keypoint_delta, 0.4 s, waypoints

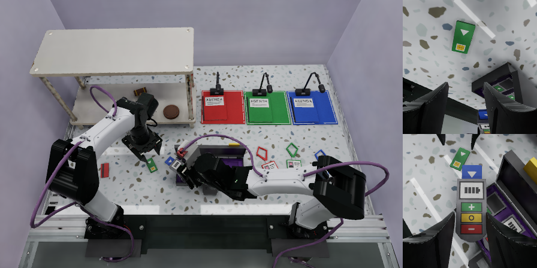R -73 850 345, -72 47 51, 58 2 81, 40. L -196 872 407, -4 100 0, 72 3 70, 50. Camera 964, -2 87 50, 100 2 0

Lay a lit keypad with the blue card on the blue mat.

R535470519503472521454474458 L474532518516497504487502527
